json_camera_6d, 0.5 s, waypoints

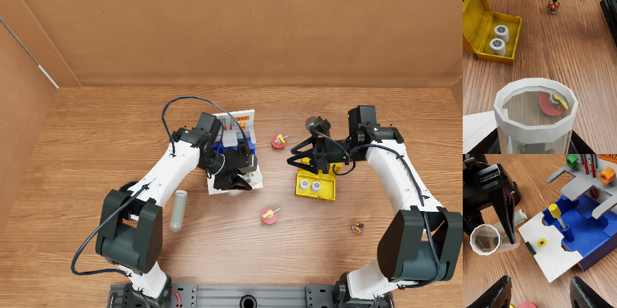R 169 4 784, -87 9 48, 35 -57 75, 44. L 45 74 806, 77 44 47, -11 81 -57, 39. Camera 923, -1 -46 -89
{"right": {"position": [0.169, 0.004, 0.784], "rotation": [-0.340, -0.820, -0.460, 0.351, -0.565, 0.747], "gripper": 0.044}, "left": {"position": [0.045, 0.074, 0.806], "rotation": [0.632, -0.389, -0.670, -0.108, 0.812, -0.574], "gripper": 0.039}}

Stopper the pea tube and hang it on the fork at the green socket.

{"right": {"position": [0.204, -0.064, 0.818], "rotation": [-0.497, -0.632, -0.595, 0.249, -0.760, 0.600], "gripper": 0.052}, "left": {"position": [0.030, 0.068, 0.799], "rotation": [0.523, -0.395, -0.755, 0.018, 0.891, -0.454], "gripper": 0.029}}
